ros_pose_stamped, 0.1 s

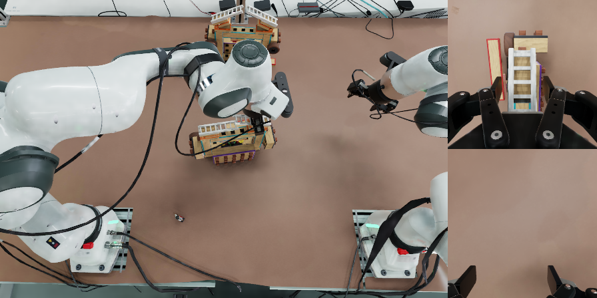R 419 -410 202, 25 5 -97, -49 -86 -17, 88. L 312 -36 261, 3 -15 -99, -99 -16 -1, 56. Camera -49 58 1044, 33 1 -95, 1 -100 -1
right_pose: {position: {x: 0.4193, y: -0.4100, z: 0.2015}, orientation: {x: -0.956, y: 0.262, z: -0.116, w: 0.056}}
right_gripper: {position: 0.0884}
left_pose: {position: {x: 0.3123, y: -0.0365, z: 0.2605}, orientation: {x: 0.758, y: -0.648, z: 0.059, w: 0.046}}
left_gripper: {position: 0.0559}

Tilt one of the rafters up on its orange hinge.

right_pose: {position: {x: 0.4192, y: -0.4100, z: 0.2015}, orientation: {x: -0.956, y: 0.262, z: -0.116, w: 0.056}}
left_pose: {position: {x: 0.3121, y: -0.0364, z: 0.2607}, orientation: {x: 0.758, y: -0.648, z: 0.056, w: 0.048}}
left_gripper: {position: 0.0158}
